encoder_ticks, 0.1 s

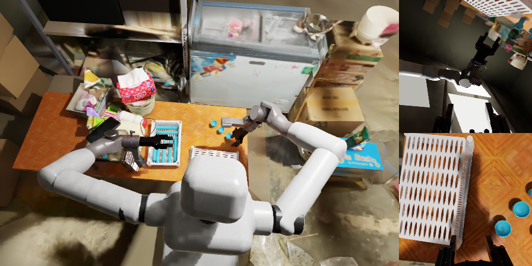R joints 98 37 -124 -82 49 18 52, 434 -123 117, -10 36 -93, 99 8 -8, 45. L joints -86 75 125 -91 84 11 69, 342 187 248, 11 -99 -8, 86 13 -49, 50. Camera -125 30 1257, 46 2 -89, 7 -100 1
3163,2467,635,1114,2606,2253,2645,45,1066,2900,3471,1012,3005,2170,2835,50

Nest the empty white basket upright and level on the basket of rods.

3105,2308,692,1073,2473,2368,2687,45,1066,2900,3471,1012,3005,2170,2835,50
